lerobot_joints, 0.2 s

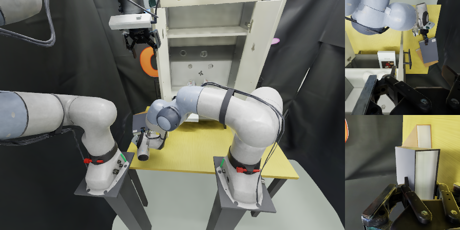R joints 63 93 3 -61 -127 116 67, 467 302 56, 94 28 -19, -18 -5 -98, 45. L joints -9 -58 -21 -138 -13 96 -22, 245 113 708, 24 0 -97, 0 100 -1, 88. Camera -382 -82 862, 80 12 -59, 11 -99 -6
{"right_j1.pos": 63.1, "right_j2.pos": 92.8, "right_j3.pos": 2.7, "right_j4.pos": -60.8, "right_j5.pos": -127.3, "right_j6.pos": 116.4, "right_j7.pos": 67.3, "right_grip.pos": 52, "left_j1.pos": -8.6, "left_j2.pos": -58.0, "left_j3.pos": -20.9, "left_j4.pos": -138.3, "left_j5.pos": -12.6, "left_j6.pos": 95.8, "left_j7.pos": -22.5, "left_grip.pos": 100}

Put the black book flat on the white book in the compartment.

{"right_j1.pos": 64.4, "right_j2.pos": 93.5, "right_j3.pos": 2.1, "right_j4.pos": -60.4, "right_j5.pos": -127.7, "right_j6.pos": 112.4, "right_j7.pos": 68.3, "right_grip.pos": 6, "left_j1.pos": -8.6, "left_j2.pos": -58.0, "left_j3.pos": -20.9, "left_j4.pos": -138.3, "left_j5.pos": -12.6, "left_j6.pos": 95.8, "left_j7.pos": -22.5, "left_grip.pos": 100}
